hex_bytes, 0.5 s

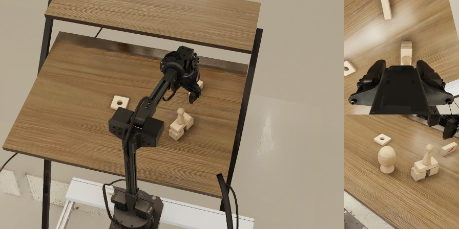R 34 1043 750, 1 100 1, 76 0 -65, 49. Camera 1182, 0 84 55, 100 0 0

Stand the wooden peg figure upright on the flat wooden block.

7FC803801800800800000
